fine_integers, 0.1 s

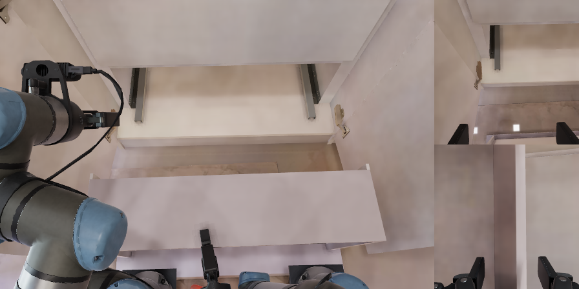R 148 73 394, 97 17 -17, 17 0 99, 58. L 373 302 596, 47 -2 -88, -2 -100 1, 88. Camera 67 40 1170, 39 0 -92, -3 -100 -1
14847,7271,39420,12629,14517,12575,5777,37266,30183,59596,30347,-246,7642,8758

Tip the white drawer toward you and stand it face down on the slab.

13146,6942,39818,12647,14487,12621,5815,37267,30183,59596,30347,-246,7642,8760
